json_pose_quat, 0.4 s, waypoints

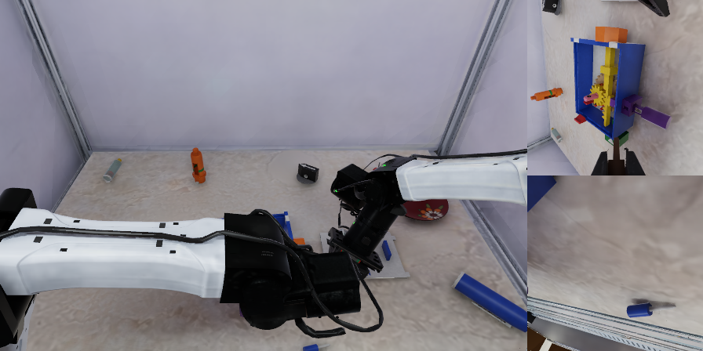R 201 -116 88, -36 49 -80, -34 -86 -38, 24. L 156 4 188, 68 -2 -73, -72 -17 -67, 11. Camera -169 10 665, 77 0 -64, 0 -100 0
{"right": {"position": [0.201, -0.116, 0.088], "rotation": [0.230, -0.939, 0.126, 0.222], "gripper": 0.024}, "left": {"position": [0.156, 0.004, 0.188], "rotation": [0.229, -0.711, 0.600, -0.286], "gripper": 0.011}}

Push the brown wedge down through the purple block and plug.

{"right": {"position": [0.189, -0.147, 0.119], "rotation": [0.245, -0.929, 0.109, 0.254], "gripper": 0.018}, "left": {"position": [0.177, 0.023, 0.182], "rotation": [0.183, -0.827, 0.462, -0.262], "gripper": 0.004}}
